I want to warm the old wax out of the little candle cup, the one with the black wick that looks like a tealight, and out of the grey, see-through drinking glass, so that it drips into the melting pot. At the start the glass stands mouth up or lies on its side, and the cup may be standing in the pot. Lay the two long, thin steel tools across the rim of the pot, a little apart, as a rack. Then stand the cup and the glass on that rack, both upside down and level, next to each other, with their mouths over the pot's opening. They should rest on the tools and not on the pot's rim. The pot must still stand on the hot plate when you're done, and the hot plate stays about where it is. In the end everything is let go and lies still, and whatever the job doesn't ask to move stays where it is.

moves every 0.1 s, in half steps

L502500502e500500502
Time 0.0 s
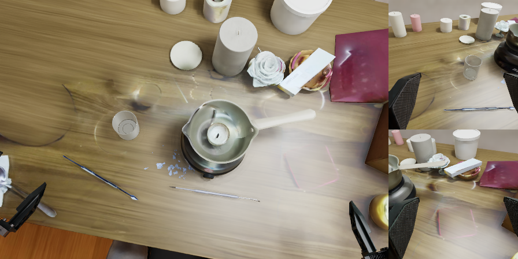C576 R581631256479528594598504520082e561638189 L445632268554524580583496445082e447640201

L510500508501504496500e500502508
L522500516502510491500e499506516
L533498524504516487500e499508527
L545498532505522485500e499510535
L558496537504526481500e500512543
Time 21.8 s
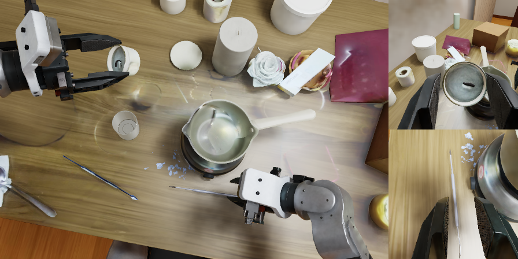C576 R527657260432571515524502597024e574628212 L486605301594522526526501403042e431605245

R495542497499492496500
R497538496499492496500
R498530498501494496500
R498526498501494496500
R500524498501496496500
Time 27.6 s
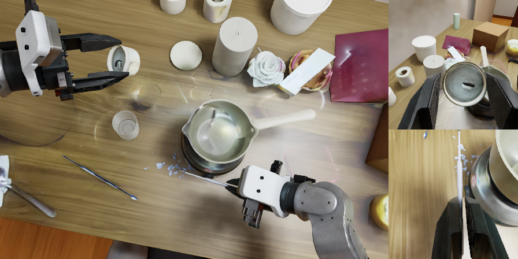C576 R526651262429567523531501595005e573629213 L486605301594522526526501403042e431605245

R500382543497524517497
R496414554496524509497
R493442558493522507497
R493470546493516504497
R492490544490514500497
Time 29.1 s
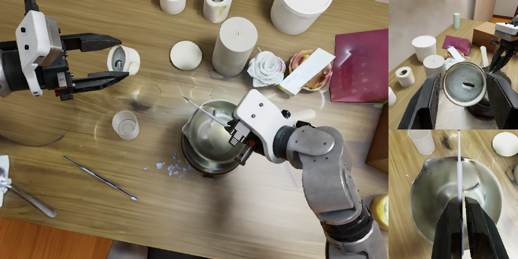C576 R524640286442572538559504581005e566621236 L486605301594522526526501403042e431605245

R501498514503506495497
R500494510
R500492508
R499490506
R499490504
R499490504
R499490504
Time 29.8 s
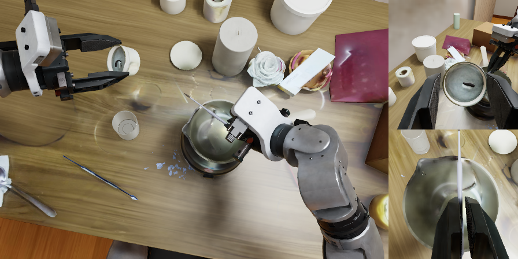C576 R524640287444573540561502580005e565621237 L486605301594522526526501403042e431605245

R499492504
R498494502
hold
hold
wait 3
R498510500
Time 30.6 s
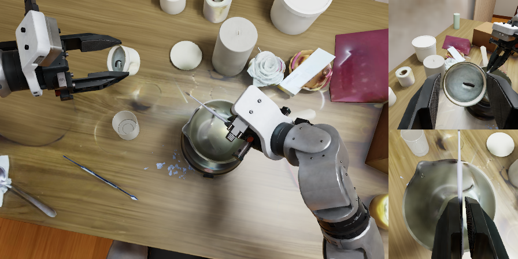C576 R524639287444572541560501580005e565621237 L486605301594522526526501403042e431605245

R496518503
R496518501
R500522500
R500522500
R500524500
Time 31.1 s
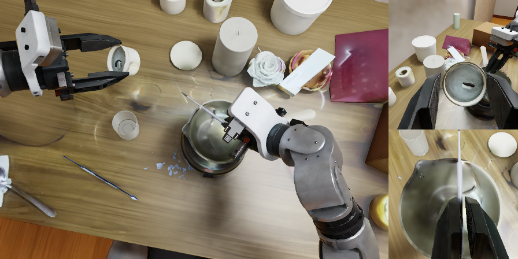C576 R523642288444572541560501580005e564623236 L486605301594522526526501403042e431605245

R500520500
R502518500
R502518500
R502516498
R500516498
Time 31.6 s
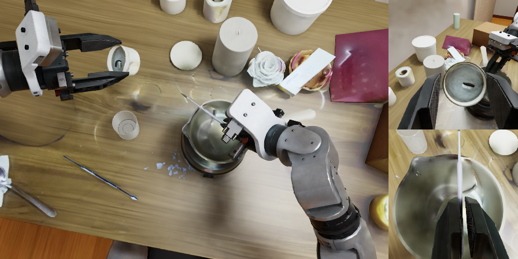C576 R523644288444572541560501580005e564624235 L486605301594522526526501403042e431605245

R500512498496500499514
R500510498496500499508
R502508498
R502506498
R502504498
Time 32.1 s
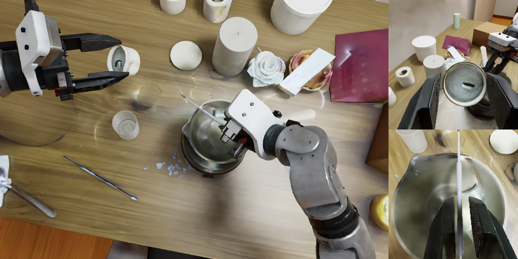C576 R523645288444572541560501580012e564624235 L486605301594522526526501403042e431605245

R502506498
R502504498
hold
hold
hold
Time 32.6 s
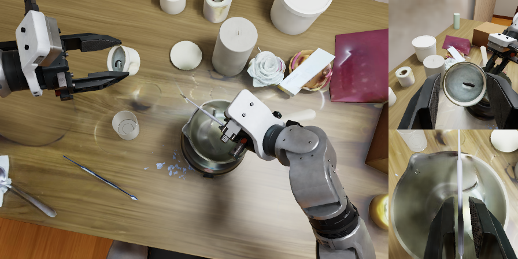C576 R523645288444573540560502580012e564624235 L486605301594522526526501403042e431605245

hold
R501478494
R500456490
R487446478497492495500
R475450468491486487500
R454472454482478479512
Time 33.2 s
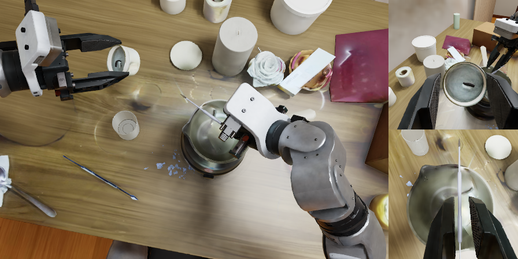C576 R522635287449576540558496581014e563617240 L486605301594522526526501403042e431605245

R438492443477474474512
R426516437473476477507
R420532434473480485500
R419536439476484491500
R421536450482488493500
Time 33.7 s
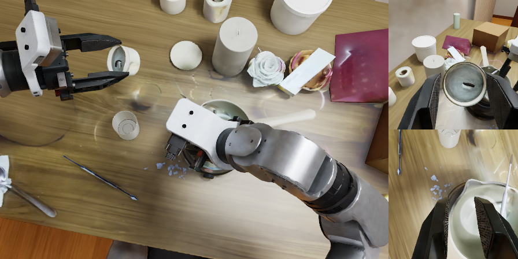C576 R508637279458587527546495589023e558604248 L486605301594522526526501403042e431605245

R422536458487490496500
R423536462490492500500
R426536468492496502500
R427540470493498504500e461506508
R427542472493500505500e464504505
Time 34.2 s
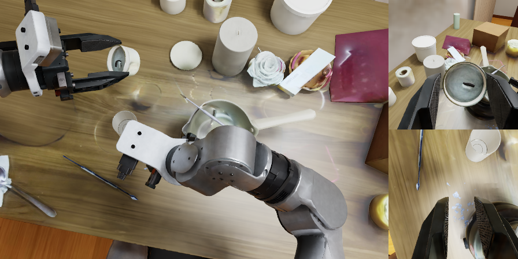C576 R491646273460589522541496591023e545609251 L486605301594522526526501403042e431605245

R426546474495500507500
R424548474496500511500
R427548482498502511500
R434548497504508511500
R441544500507510513500
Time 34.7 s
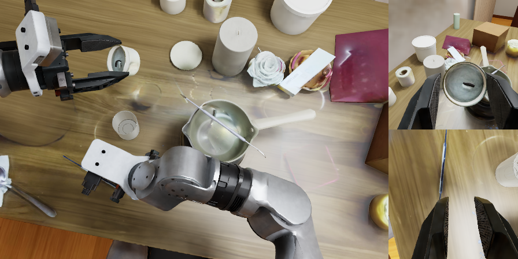C576 R476657268454586521541500591023e536614250 L486605301594522526526501403042e431605245

R447538500507508515500
R458530502507506513500
R467520500504504509500
R473518499504504511500
R477516498505506513500
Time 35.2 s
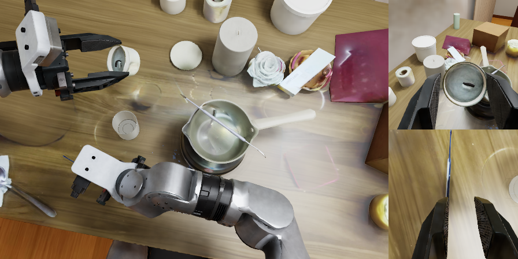C576 R469662268450582526545499589023e533619248 L486605301594522526526501403042e431605245

R479516498505506513500
R479510496505504513500
R479508496505502513500
R478508494505502513500
R478506494504502511500
